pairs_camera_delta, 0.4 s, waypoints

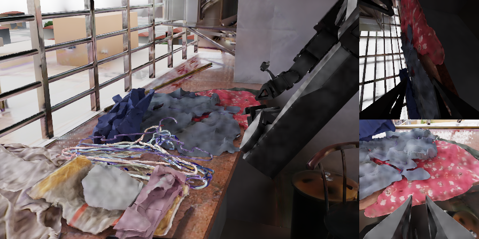R 317 -90 1513, -68 46 56, 49 -29 82, 29. L 235 10 1344, -38 7 92, 16 99 -1, 55. Camera 492, 0 -95 -32

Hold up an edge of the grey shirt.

R: position x=+0 y=+0 z=+0 rotation rx=+0.0 ry=+0.0 rz=-0.1 grip=+2 | L: position x=-1 y=+5 z=+2 rotation rx=+0.0 ry=-0.1 rz=-0.1 grip=-1
